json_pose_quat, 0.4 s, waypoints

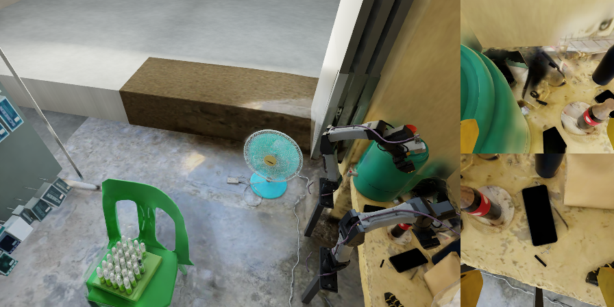R 296 -134 299, 45 16 -88, 34 -94 0, 87. L 272 178 404, 83 1 -56, 0 -100 -2, 94. Camera -363 -806 1328, -15 67 -73, 98 22 0
{"right": {"position": [0.296, -0.134, 0.299], "rotation": [0.041, -0.955, -0.165, -0.241], "gripper": 0.087}, "left": {"position": [0.272, 0.178, 0.404], "rotation": [0.008, -0.884, 0.002, -0.467], "gripper": 0.094}}

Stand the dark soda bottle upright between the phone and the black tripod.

{"right": {"position": [0.322, -0.002, 0.289], "rotation": [0.078, -0.923, -0.293, -0.237], "gripper": 0.080}}
